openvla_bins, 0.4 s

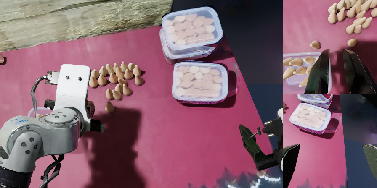R 212 48 629, -21 -50 84, 96 -25 9, 82. L -108 22 713, 8 -22 97, 99 12 -6, 18. Camera 746, 0 -37 -93

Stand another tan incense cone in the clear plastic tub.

128 128 128 128 128 128 255 153 123 136 119 127 128 60
